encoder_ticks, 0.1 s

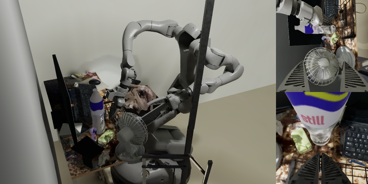R joints 18 -10 -125 -90 159 -7 -50, 581 53 82, 42 6 -91, 15 -99 1, 4. L joints 152 -17 -15 -165 83 -22 -26, 369 258 229, 94 -1 -34, -34 5 -94, 119. Camera 881 1421 1241, -28 -78 -56, -94 34 0
2251,1932,627,1026,3855,1968,1479,4,3778,1859,1880,174,2987,1803,1758,119

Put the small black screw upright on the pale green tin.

2248,1980,638,1085,3845,1908,1504,0,3778,1859,1880,174,2987,1803,1758,119
